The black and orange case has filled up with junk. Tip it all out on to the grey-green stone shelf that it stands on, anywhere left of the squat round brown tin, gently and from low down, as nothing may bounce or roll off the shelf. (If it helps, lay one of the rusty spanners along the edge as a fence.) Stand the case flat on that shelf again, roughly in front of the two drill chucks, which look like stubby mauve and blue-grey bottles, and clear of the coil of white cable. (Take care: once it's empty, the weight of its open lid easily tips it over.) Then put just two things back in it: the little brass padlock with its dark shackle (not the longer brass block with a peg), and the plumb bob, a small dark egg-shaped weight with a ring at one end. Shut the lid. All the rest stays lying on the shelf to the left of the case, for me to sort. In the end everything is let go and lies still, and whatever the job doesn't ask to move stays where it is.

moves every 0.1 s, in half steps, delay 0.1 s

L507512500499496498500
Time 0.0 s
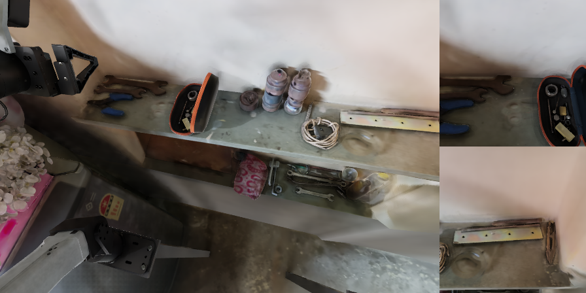C563 R598564286518555582598501478098 L427563326520555581597498478098

L513524500499494498500
L524546499498486497500
L532556503499480496500
L526544505501478494500
L521542512502470493500
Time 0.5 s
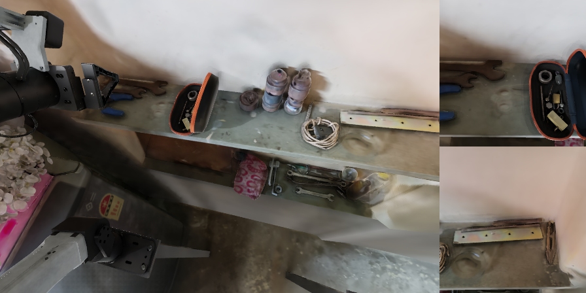C563 R598564286518555582598501478098 L433574324519560577598496479098

L519540516507466492500
L527552513506466491500
L510530513507470492500
L509526516508468491500
L517532517508466491500
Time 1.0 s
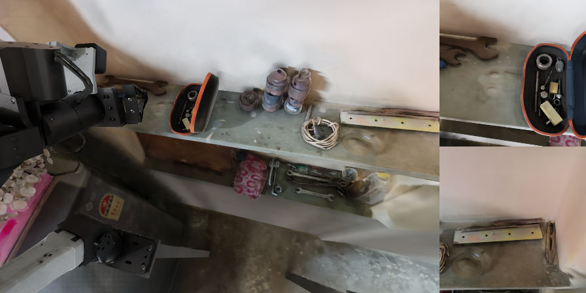C563 R598564286518555582598501478098 L439587324510564577600495492098

L532554513504468492500
L520540513504472492500
L511530514507470492500
L510522513508474491500
L514518509508478491500
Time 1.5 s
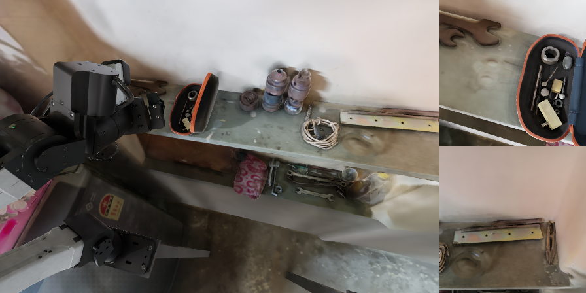C563 R598564286518555582598501478098 L445597324501565576600493505098

L512520509505480494500
L509518508506482495500
L506512508506484495500
L505510506505486496500
L505508506505488496500
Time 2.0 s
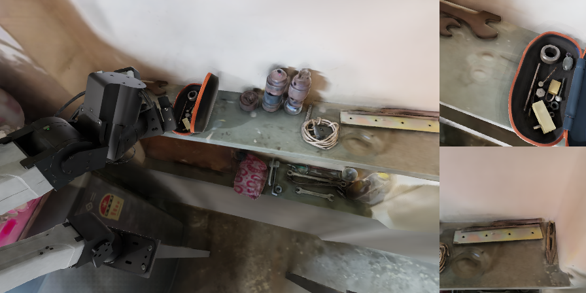C563 R598564286518555582598501478098 L448602325497565576599490513098

L506510505503490498500
L505510504504490499500
L505510504504490499500
L501506502504492499500
L498500504504494499500
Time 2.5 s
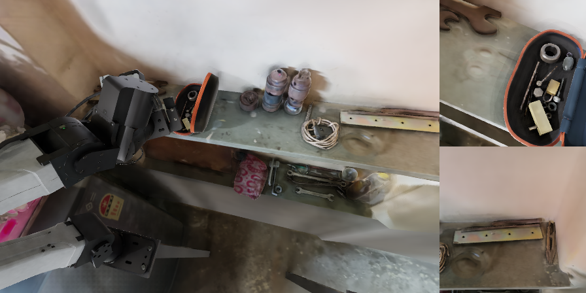C563 R598564286518555582598501478098 L449605325495565576598489516098

L495498504504496502500
L497498502
L497498502
L497498502
hold
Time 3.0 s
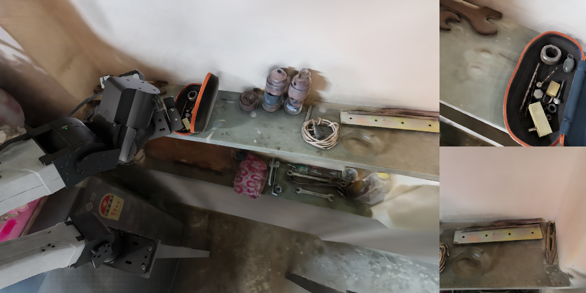C563 R598564286518555582598501478098 L449605325494564576598489517098

hold
hold
hold
hold
hold
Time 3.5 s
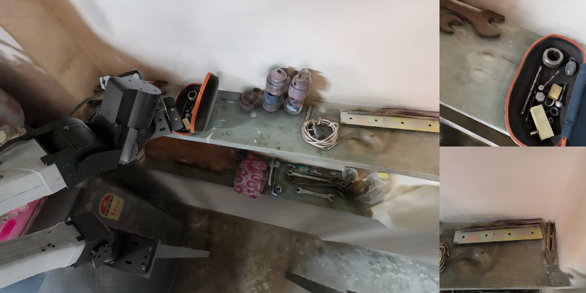C563 R598564286518555582598501478098 L449605326492563577598490518098

L500506503499500498460
L500514507499500498460
L500528517499500498460
L501540524499500498465
L502550533500502497475
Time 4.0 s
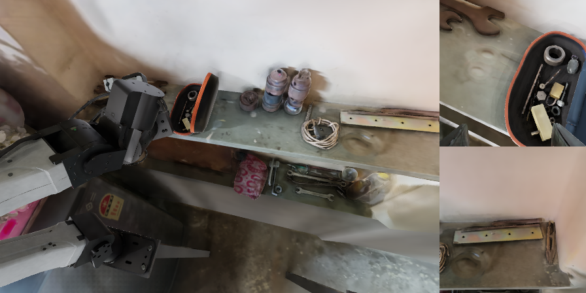C563 R598564286518555582598501478098 L449608326492564576598490519042

L505554541502504496492
L509552546504506495500
L512550550505506494500
L514544549507506492500
L514540546507508492500
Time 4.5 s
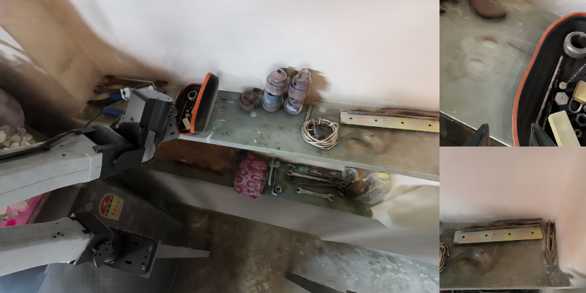C563 R598564286518555582598501478098 L448622332489566574598492521025

L515522536508508494500
L512516533508506494500
L511512529508506494500
L506518525504504495500
L503516518502504496500
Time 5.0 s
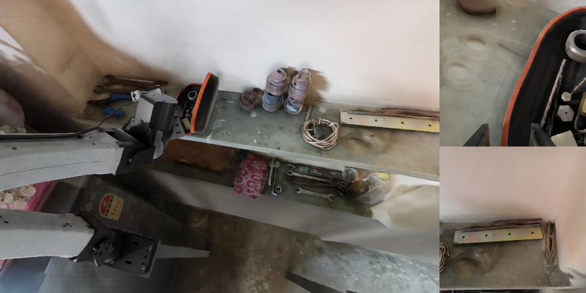C563 R598564286518555582598501478098 L449629337491564576598491519025

L503512518502504496500
L504512515502504496500
L504514515
L502516513
L502514513
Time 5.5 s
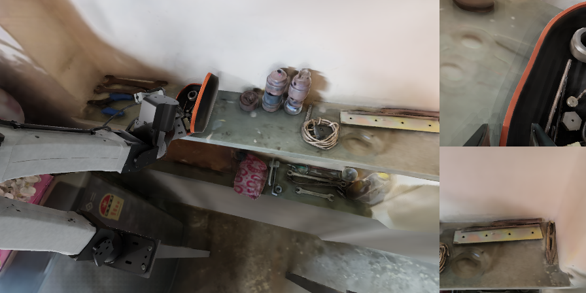C563 R598564286518555582598501478098 L449632339492564576597489520025

L501512512
L502506509
L500502507
L499502506
L499502506
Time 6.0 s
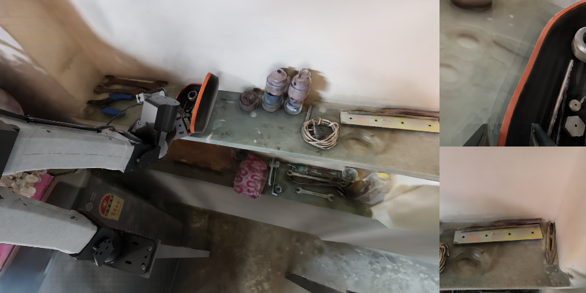C563 R598564286518555582598501478098 L449634340492563577597489519025

L500504503
hold
hold
hold
hold
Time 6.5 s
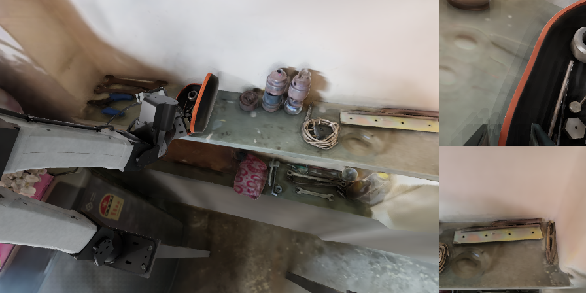C563 R598564286518555582598501478098 L449634341494564577598488518025

hold
hold
hold
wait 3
L498498501500500500475
L498500501500500500475
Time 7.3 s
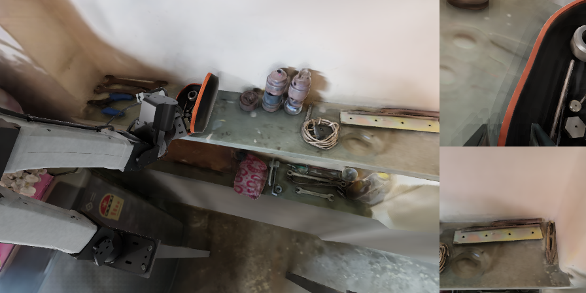C563 R598564286518555582598501478098 L449634341494564577598488518018

L499502498498500501491
L499502498498500501492
L499502498498500501492
L499502498498500501492
L498496497
L498488497
L494474495498502501492
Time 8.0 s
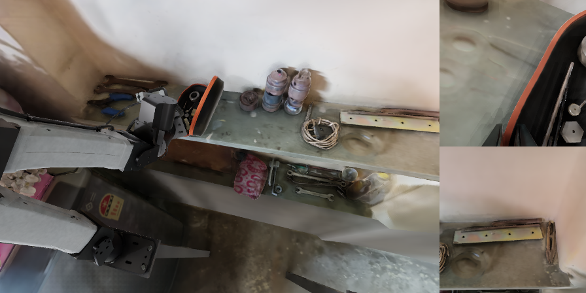C563 R598564286518555582598501478098 L449634341494564577598488517009

L490460493498506501492
L484446502502518499492
L482438513505528496492
L485434524506540495492
L493434530506550495492
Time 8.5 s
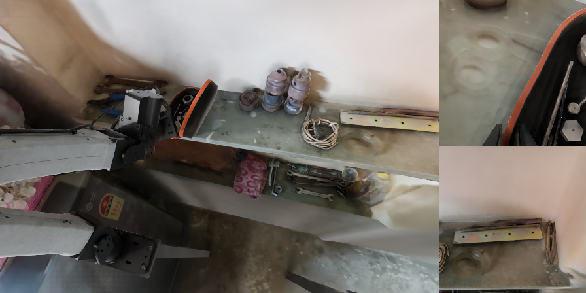C563 R598564286518555582598501478098 L443631338496569572599492512009

L503438535506558498492
L511434542504564499492
L518426549507566500492
L518422551508566501492
L517432547505566504492
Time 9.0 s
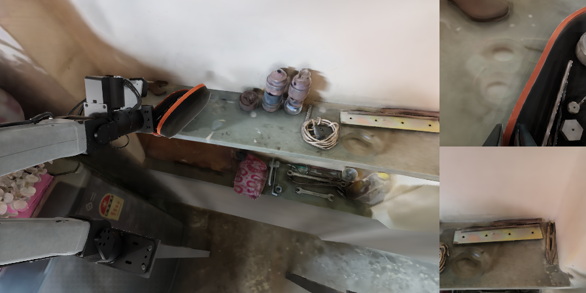C563 R598564286518555582598501478098 L436627341513575565599494487009

L515444541502566506493
L516450538499566508493
L518450534500564510493
L523448535500562513493
L524450532501560514493
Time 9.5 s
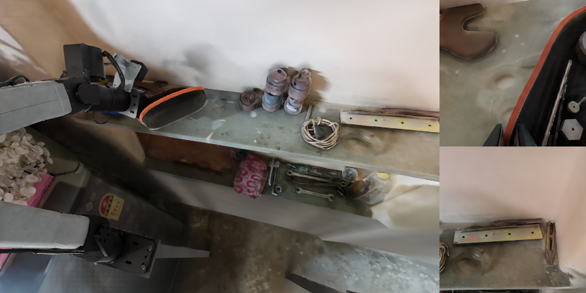C563 R598564286518555582598501478098 L434622348527581552589499455009

L524452532499560516493
L520456530497558517493
L519458529496556518493
L519458526496554518493
L523460521497552520493
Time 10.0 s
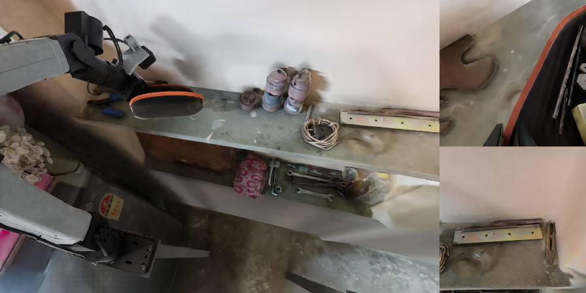C563 R598564286518555582598501478098 L434618355529588538570508429008

L526462515499550523493
L533464511502550526493
L542466509501550529493
L542468509503546528493
L536470508503540525493
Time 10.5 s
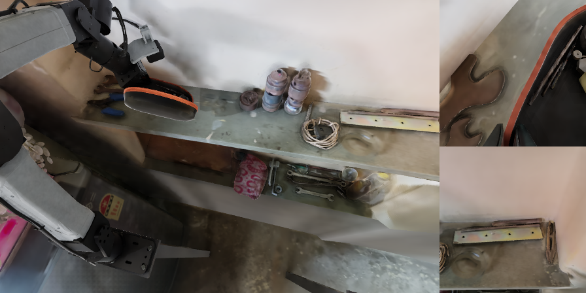C563 R598564286518555582598501478098 L436614360522593529545516412008

L528472504504532522493
L525472507504528519493
L524472509505526516493
L526472511505526516493
L526472508505522514493
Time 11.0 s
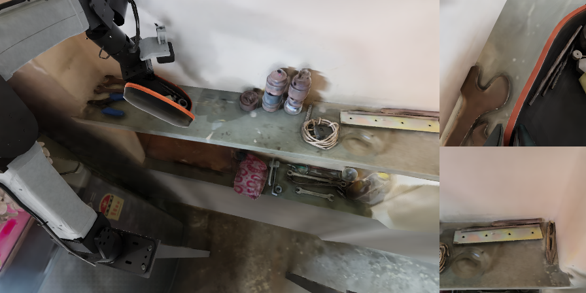C563 R598564286518555582598501478098 L439612361513596526525522406008

L525474507503520510493
L520476503504514505493
L517478503503510500493
L516480501503506498493
L517480503503506498493
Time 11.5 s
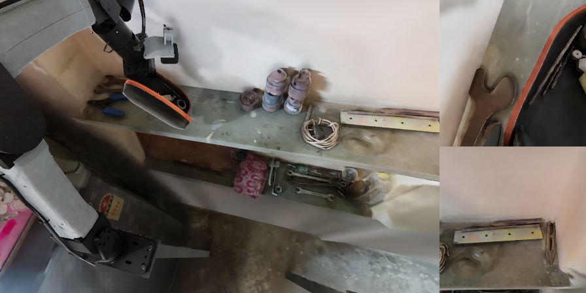C563 R598564286518555582598501478098 L440611362508597525516524404008

L517478503503504498493
L517480503503504498493
L512486503
L507492500
L503496500
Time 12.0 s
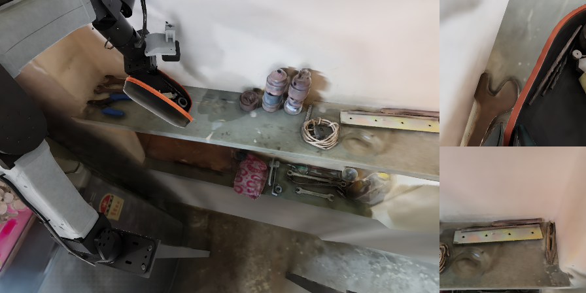C563 R598564286518555582598501478098 L442609362509596526513525404008

hold
L503496500
hold
hold
hold
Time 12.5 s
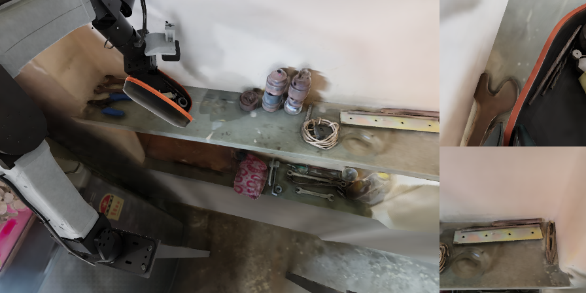C563 R598564286518555582598501478098 L442609362509596526513524404008

hold
hold
hold
R494504505500498500460 L502498503502500503493
R487510510503494500460 L504498505505500506493
R470522520506488501460 L510498507509502516493
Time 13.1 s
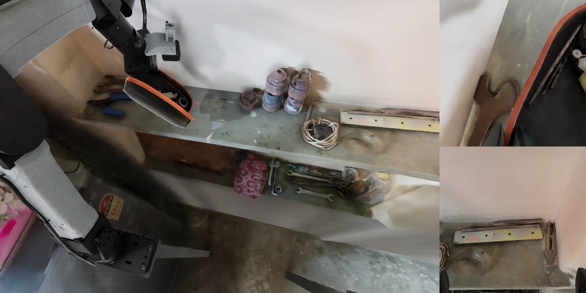C563 R598564286518555582598500478070 L443609362509596526513524404008

R459536528507482502460 L512496513513502525493
R443542537510476503460 L515496516521502535493
R439536542515474504468 L511494519523500541493
R455518533515480504484 L497496517518496531493
R455514536518480504500 L494496512518496534493
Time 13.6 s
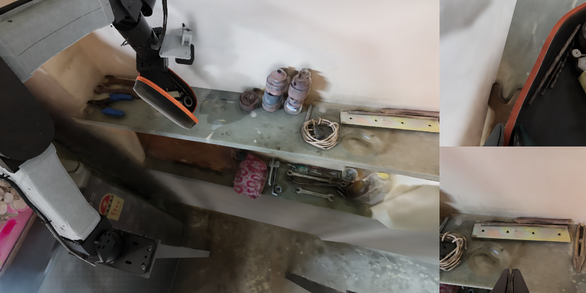C563 R589575292506554584600502492001 L449608363498594533503533406008

R448514541520478503500 L495496506517496537493
R452514533515480504500 L489498506515494534493
R451518534514478505500 L500498500515496534493
R448518541516478505500 L502496499516496535494
R452520533514480505500 L494498502513494530494
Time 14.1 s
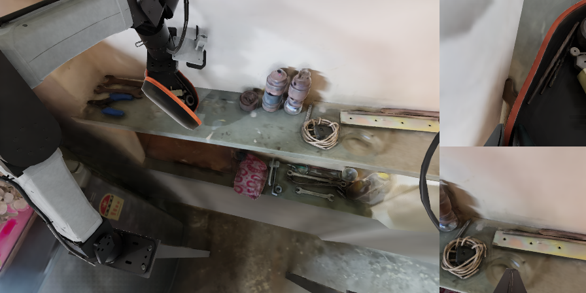C563 R581579298495548587600503505000 L453606363485590540494540408008

R448524534514478505500 L497496502514494532494
R447524539516476505500 L495498506515494534494
R452514533516480505500 L489500508513492530494
R449520535515478506500 L494500509513494530494
R441516538518476507500 L492496513514494532495
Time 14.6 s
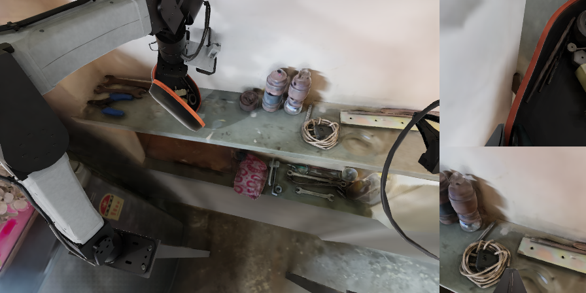C563 R572588304482545588598505518000 L457606362475585545486543411007

R451512531516478505500 L488494514514494529495
R447520532515476506500 L489490516516494528495
R443518537519474506500 L486488515516494528495
R450512530515478504500 L482490516515494526496
R445520530515476504500 L483490517515494526496
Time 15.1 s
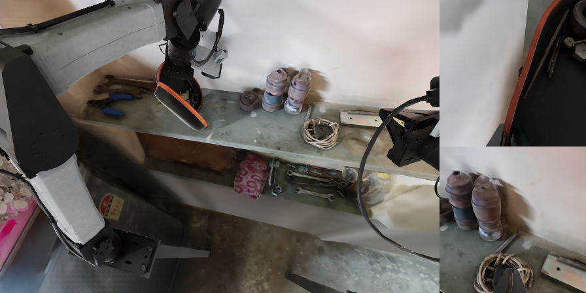C563 R563595311469539586595506532000 L459606362467581549480545413006

R441514534519474506500 L481488519515494526496
R449510528516478505500 L481488519513494525496
R446520528515476504500 L482488516515496526496
R441516531519474506500 L482486516516496528496
R449512525518478504500 L482488513513496525496
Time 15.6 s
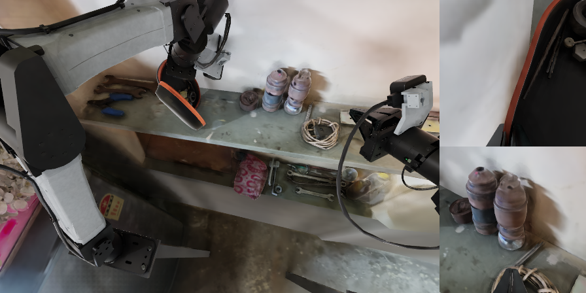C563 R554601317457534584590506544000 L459605363461576552477547414005

R445520526515474504500 L482488516515496526496
R440512530521472505500 L481488514514496529496
R449508525518476504500 L481490514513496528496
R443510530518474504500 L482488513514496529496
R443496534524474505500 L481486511515496531496
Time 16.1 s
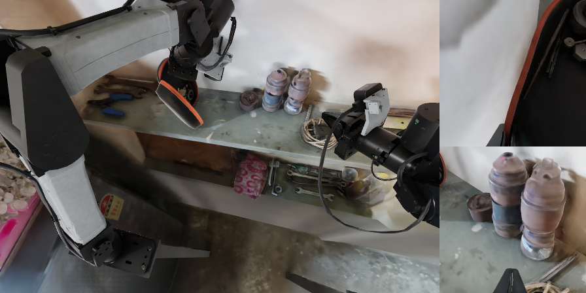C563 R544611321445531578583507556000 L460604363457572554474548416005

R448492534522476503500 L480486513514496529496
R453502527518478501500 L480486513514496529496
R457498522518478501500 L478486511514496529496
R458500524517480503500 L478486511514496529496
R465502516513484500500 L479488508513496528496
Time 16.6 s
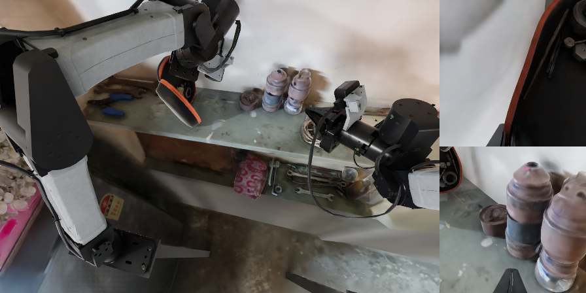C563 R537614327436524573576504565000 L460603364452567557470549418005

R470500510511486502500 L480490507514496532496
R473498510511486502500 L479490505513496535496
R477500509508488501500 L480494503513496535496
R481502504506490501500 L480492500513494538496
R486498501504492499500 L482492499515494541496
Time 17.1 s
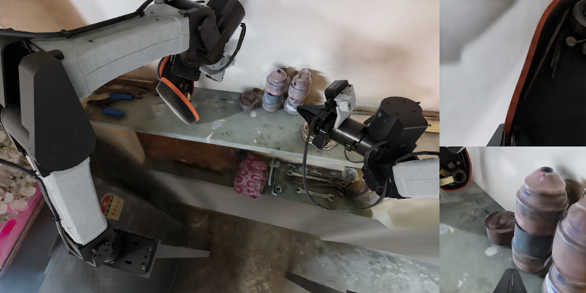C563 R533615330432520570572502570000 L460601364448561561466551421005

R487496500504494499500 L483490497517494547496
R488498501 L482488496518494549496
R490500500 L481488494518494549496
R490500500 L478486494520494547496
R494504499 L479488495517494543496
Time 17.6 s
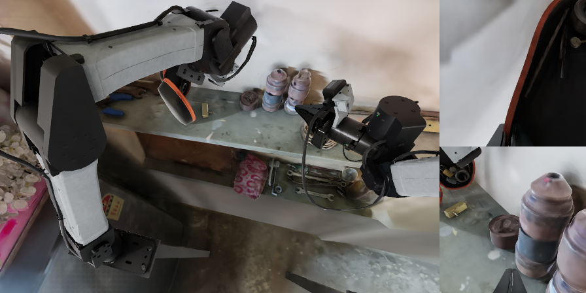C563 R532615330430519569570500571000 L462600364441549564458550424005

R497504500 L480488497516494538496
L482490499514494532496
L482494499510494527496
L482500499508494524496
L483502497505494521496
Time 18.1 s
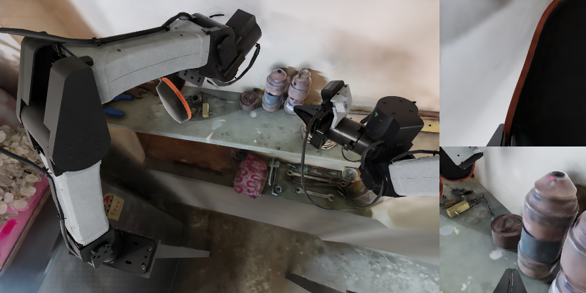C563 R531615330429519568570500572000 L461598363436540566454549426005

L486504498505496521496
L486502498503496518496
L488498497504498515496
L492496499504498509496
L493496498502498506496
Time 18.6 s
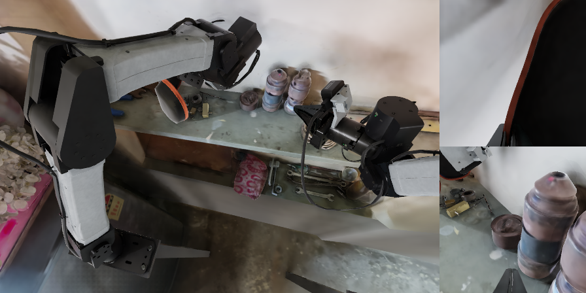C563 R531615330429519568570500572000 L460599363433534566452547426005

hold
hold
hold
hold
L496498498496500495496
L490494497494498492496
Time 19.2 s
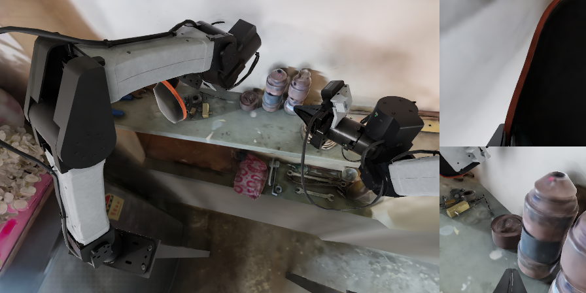C563 R531615330429519568570500572000 L459599363431532566451547426005

L472486493486496481496
L457478489479492471496
L444470484475488459496
L434456482476484451496
L439462478478482444496
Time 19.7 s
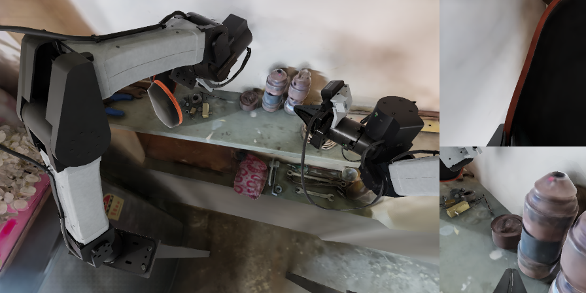C563 R531615330429519568570500572000 L453600362432544558458542419005

L448476476478482444496
L457492475477484442496
L461502477479484441496
L463500480480482440496
L468492487484482437496
